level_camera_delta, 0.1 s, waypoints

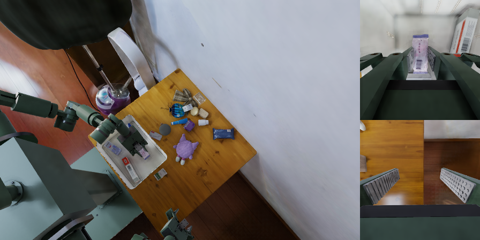R 20 1142 -146, 23 95 20, 64 1 -77, 85. L -191 1195 169, 19 95 -24, -75 -2 -67, 28. Camera 1239, 0 96 28, 100 0 0

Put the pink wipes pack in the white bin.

L500515501501498500495
